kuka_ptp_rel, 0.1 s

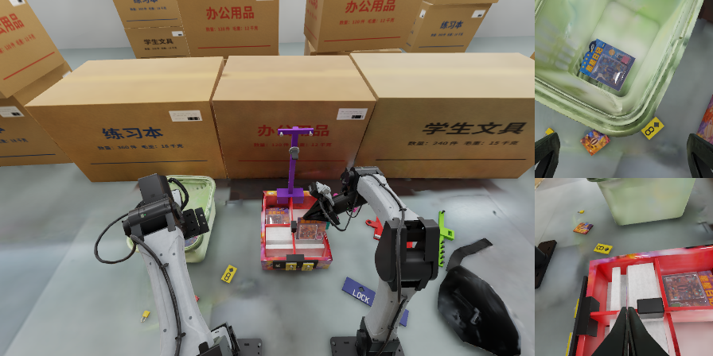R joints 0 109 93 -84 -60 -89, 332 -54 201, -9 87 -49, 98 -1 -19, 2. L joints 24 73 88 -78 1 2, 248 312 273, 41 17 -89, 39 -92 0, 97. Camera -71 69 822, 68 1 -73, -1 -100 -2

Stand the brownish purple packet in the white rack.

R: PTP_REL {A1 0.05, A2 -0.04, A3 -0.04, A4 0.11, A5 -0.01, A6 0.08}
R: GRIP(0.0)
L: GRIP(98.2)
